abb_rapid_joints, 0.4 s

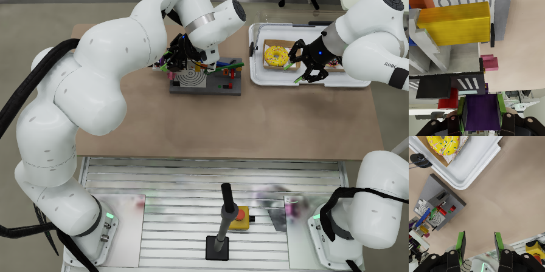R joints -110 48 128 -145 -17 127 81, 405 -243 200, 6 42 -91, -72 -61 -33, 48. L joints -39 19 -1 -98 33 89 46, 494 177 131, 2 69 -73, -100 3 0, 47. Camera -208 25 1051, 42 1 -91, 2 -100 0
T_ROB_R: MoveAbsJ [-110.2,48.0,128.2,-145.4,-17.3,127.1,81.3], vmax, fine, tool0;
T_ROB_R: g_MoveTo 47.5;
T_ROB_L: MoveAbsJ [-38.6,18.7,-1.1,-97.5,33.3,88.9,45.6], vmax, fine, tool0;
T_ROB_L: g_MoveTo 47.2;

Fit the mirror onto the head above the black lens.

T_ROB_R: g_MoveTo 48.0;
T_ROB_L: MoveAbsJ [-38.1,19.8,-1.1,-95.6,33.6,88.4,46.4], vmax, fine, tool0;
T_ROB_L: g_MoveTo 7.1;
